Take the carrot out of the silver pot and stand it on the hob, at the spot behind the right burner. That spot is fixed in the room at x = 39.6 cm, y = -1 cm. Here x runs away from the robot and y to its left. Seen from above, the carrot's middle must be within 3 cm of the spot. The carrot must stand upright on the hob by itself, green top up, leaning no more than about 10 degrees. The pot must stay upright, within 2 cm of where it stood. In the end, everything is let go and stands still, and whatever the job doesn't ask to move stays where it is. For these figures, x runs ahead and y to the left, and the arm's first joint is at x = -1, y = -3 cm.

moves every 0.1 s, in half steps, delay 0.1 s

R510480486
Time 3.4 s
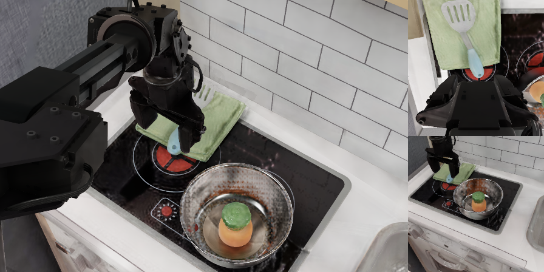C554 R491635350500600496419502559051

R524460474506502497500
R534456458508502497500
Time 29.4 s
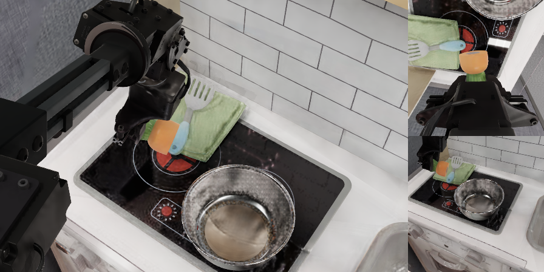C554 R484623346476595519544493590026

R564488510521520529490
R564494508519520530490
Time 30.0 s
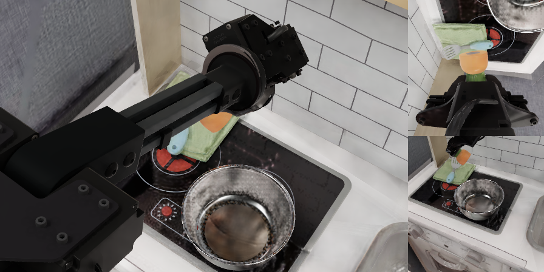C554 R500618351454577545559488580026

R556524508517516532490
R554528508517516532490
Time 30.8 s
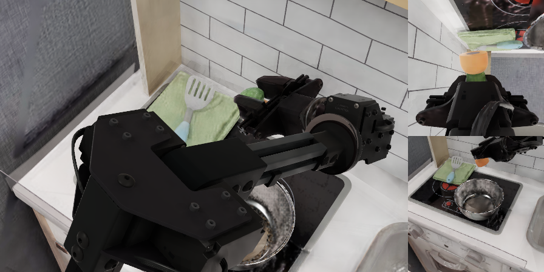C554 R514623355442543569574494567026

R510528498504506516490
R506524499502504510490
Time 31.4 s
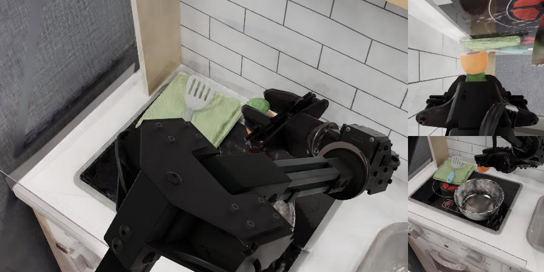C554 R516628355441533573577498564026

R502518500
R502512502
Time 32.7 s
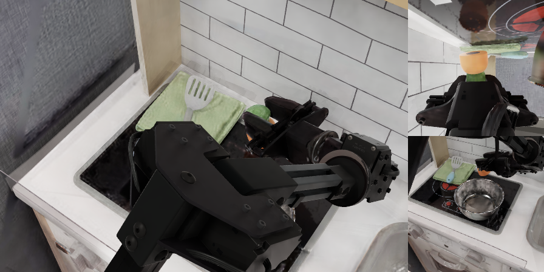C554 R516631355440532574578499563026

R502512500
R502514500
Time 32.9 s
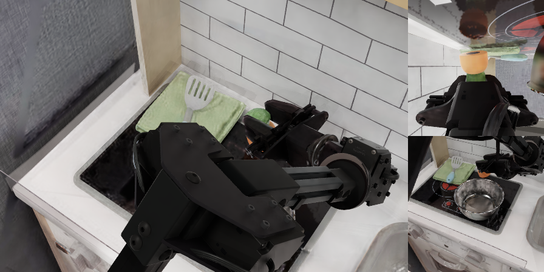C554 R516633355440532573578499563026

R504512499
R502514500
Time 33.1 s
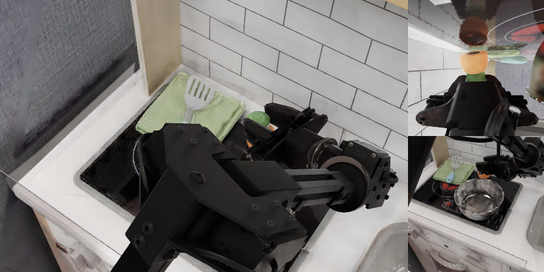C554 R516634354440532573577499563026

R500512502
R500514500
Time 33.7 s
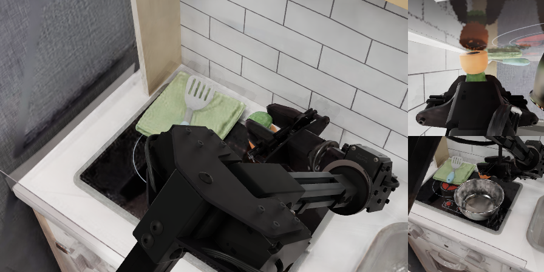C554 R517634355441530575578498563026

hold
R498504498
R498506498498498500519
R498506498498498500519
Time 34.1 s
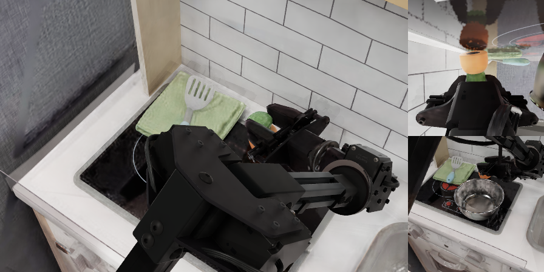C554 R517634355441530575578498563027

R498504500500500500516
hold
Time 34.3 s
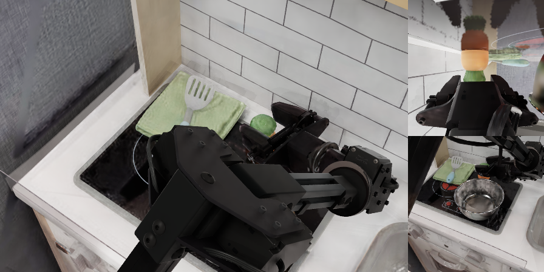C554 R517635355440530574578499563042

hold
hold
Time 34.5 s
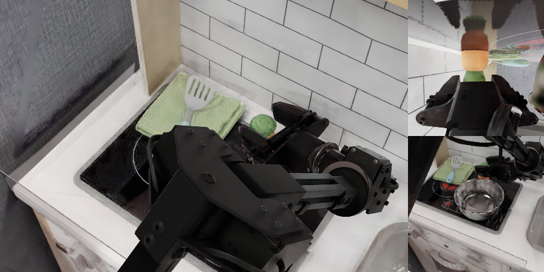C554 R517635355440530574578499563044

hold
R500486500
R500474500
R502458498500500500507
R503448495500500500507
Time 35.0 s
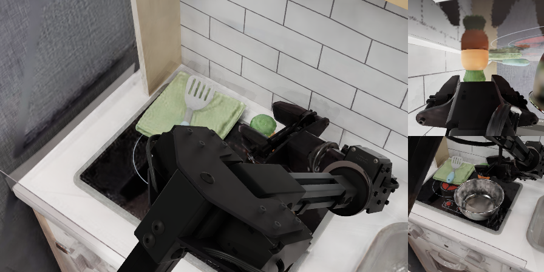C554 R517634355441530575578500562045

R510442486
R517446479
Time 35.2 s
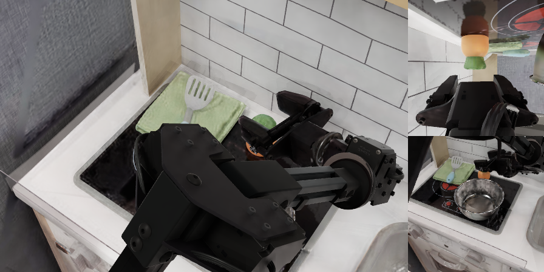C554 R517629355440530574578500562050

R514466484
R509482493
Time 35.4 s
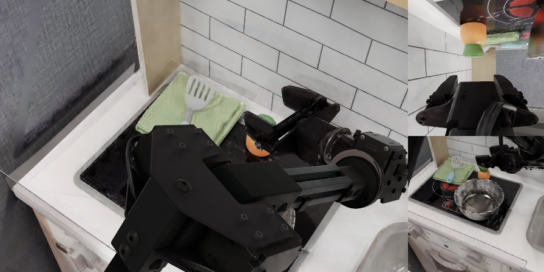C554 R519626353440530575578500562050

R501492496
R500492498
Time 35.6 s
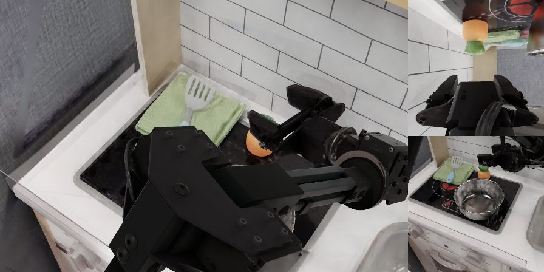C554 R519625352441530575578500562050

R500492498
R500492498
R500494500
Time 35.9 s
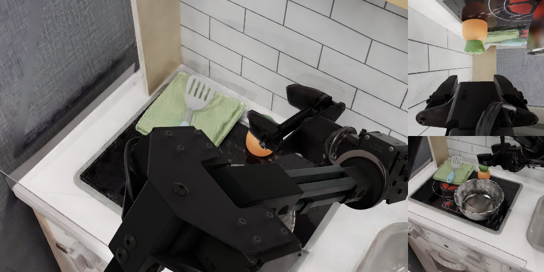C554 R519625352441530575578500562050

hold
hold
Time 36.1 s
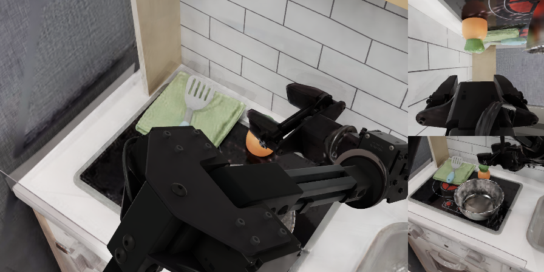C554 R519624352440530575578499563050

hold
hold
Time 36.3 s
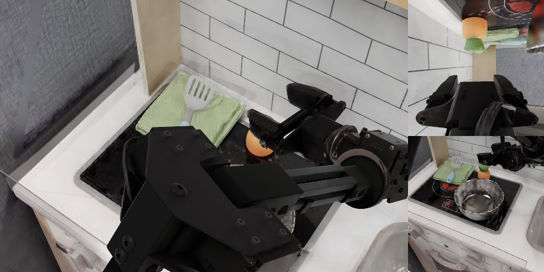C554 R519624352440530575578500563050

hold
hold
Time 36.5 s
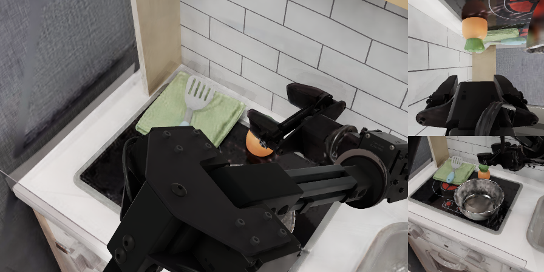C554 R519624352440530575578499563050

hold
hold
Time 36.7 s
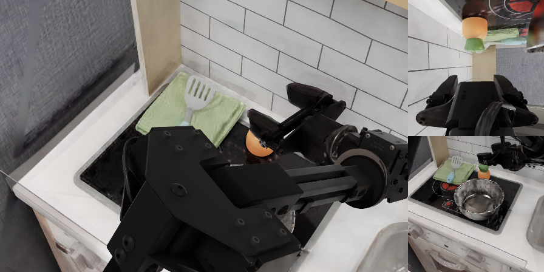C554 R519624352440530575578499563050

hold
hold
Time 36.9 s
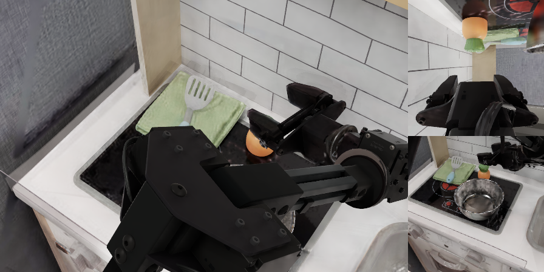C554 R519624352440530575578499563050

hold
hold
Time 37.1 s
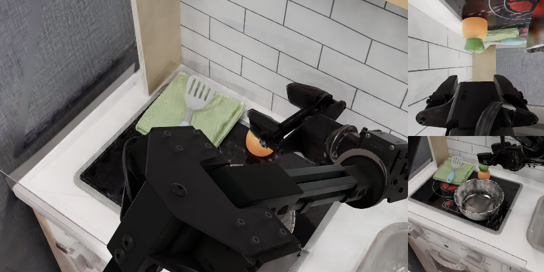C554 R519624352440530575578499563050

done
